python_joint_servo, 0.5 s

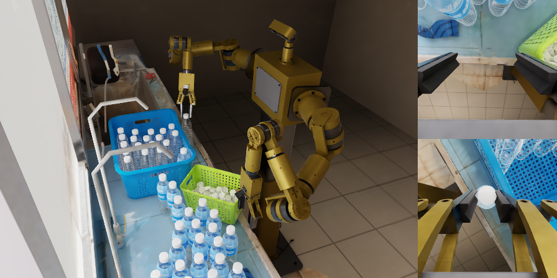R joints -14 47 49 -114 88 115 19, 366 -254 214, 15 27 -95, 87 -50 0, 30. L joints 20 45 -57 -113 -90 135 -76, 354 487 161, 2 1 -100, 1 -100 -1, 89. Camera 782 1238 1110, -28 -77 -56, -94 34 0
right.servo_j([-0.253, 0.822, 0.862, -1.987, 1.544, 2.002, 0.336])
right.gripper.move(0.030)
left.servo_j([0.357, 0.781, -0.989, -1.973, -1.570, 2.362, -1.330])
left.gripper.move(0.089)

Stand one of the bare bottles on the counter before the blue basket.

right.servo_j([-0.259, 0.820, 0.862, -1.991, 1.540, 1.999, 0.335])
right.gripper.move(0.048)
